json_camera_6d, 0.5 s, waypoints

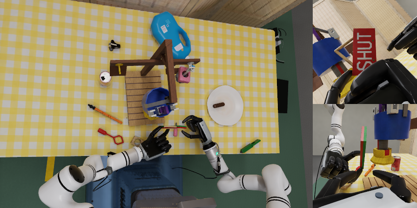R 112 96 942, -94 -8 -34, 5 -99 10, 29, tips -7 74 133, -5 125 140, -14 89 85, -32 88 81, -51 93 79. L 33 102 924, 43 -89 -15, 61 16 77, 45, tips 13 63 135, 15 129 142, 20 86 84, 37 87 77, 56 94 73. Camera 1032, 25 -9 -96
{"right": {"position": [0.112, 0.096, 0.942], "rotation": [0.349, -0.071, -0.935, 0.055, -0.994, 0.096], "gripper": 0.029, "thumb": [-0.007, 0.074, 0.133], "index": [-0.005, 0.125, 0.140], "middle": [-0.014, 0.089, 0.085], "ring": [-0.032, 0.088, 0.081], "little": [-0.051, 0.093, 0.079]}, "left": {"position": [0.033, 0.102, 0.924], "rotation": [0.666, 0.423, -0.615, 0.613, 0.160, 0.774], "gripper": 0.045, "thumb": [0.013, 0.063, 0.135], "index": [0.015, 0.129, 0.142], "middle": [0.020, 0.086, 0.084], "ring": [0.037, 0.087, 0.077], "little": [0.056, 0.094, 0.073]}}

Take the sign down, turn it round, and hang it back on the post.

{"right": {"position": [0.113, 0.096, 0.942], "rotation": [0.347, -0.075, -0.935, 0.052, -0.994, 0.099], "gripper": 0.036, "thumb": [-0.007, 0.075, 0.133], "index": [-0.005, 0.125, 0.139], "middle": [-0.014, 0.089, 0.085], "ring": [-0.032, 0.088, 0.081], "little": [-0.051, 0.093, 0.079]}, "left": {"position": [0.051, 0.096, 0.934], "rotation": [0.641, 0.465, -0.611, 0.638, 0.121, 0.761], "gripper": 0.000, "thumb": [0.013, 0.063, 0.135], "index": [0.015, 0.129, 0.142], "middle": [0.020, 0.086, 0.084], "ring": [0.037, 0.087, 0.077], "little": [0.056, 0.094, 0.073]}}
